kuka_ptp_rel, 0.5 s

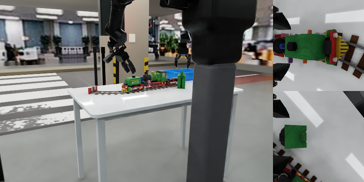R joints 89 -144 -57 -59 -22 -33 68, 472 -215 154, -25 22 -94, 68 73 -1, 76. L joints 74 154 17 -69 -94 15 39, 541 195 142, 6 -52 -85, 99 12 0, 67. Camera -729 828 344, 86 -46 -23, -47 -88 0

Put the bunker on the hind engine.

R: PTP_REL {A1 2.16, A2 -0.70, A3 0.77, A4 -0.58, A5 2.14, A6 1.13, A7 -3.93}
R: GRIP(76.4)
L: GRIP(66.8)
